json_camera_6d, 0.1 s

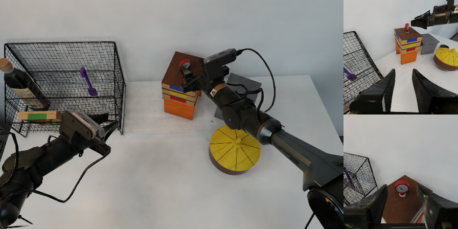R 60 -142 698, -45 -62 64, 89 -40 23, 56. L -163 18 620, 57 -41 71, 77 55 -31, 30. Camera 792, 0 -50 -87
{"right": {"position": [0.060, -0.142, 0.698], "rotation": [-0.107, -0.673, -0.732, 0.888, -0.396, 0.235], "gripper": 0.056}, "left": {"position": [-0.163, 0.018, 0.620], "rotation": [0.265, -0.726, -0.634, 0.774, 0.552, -0.309], "gripper": 0.030}}

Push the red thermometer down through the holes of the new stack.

{"right": {"position": [0.081, -0.115, 0.661], "rotation": [-0.126, -0.690, -0.713, 0.887, -0.400, 0.230], "gripper": 0.056}, "left": {"position": [-0.163, 0.018, 0.620], "rotation": [0.265, -0.726, -0.634, 0.774, 0.552, -0.309], "gripper": 0.030}}
